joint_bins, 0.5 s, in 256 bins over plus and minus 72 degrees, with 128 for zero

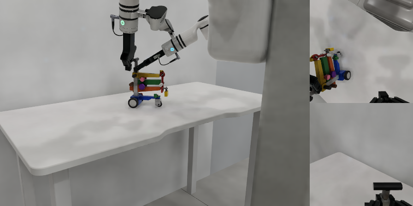R joints 56 98 -162 -84 164 -38 278, 464 56 162, 68 51 -53, 60 -80 0, 18. L joints -30 -47 137 130 -57 -49 74, 296 221 196, 36 -21 -91, -49 78 -38, 0. Camera -465 763 318, 73 -63 -26, -65 -76 0

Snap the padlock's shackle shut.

113 124 130 112 123 122 119 0 128 128 128 128 128 128 128 0
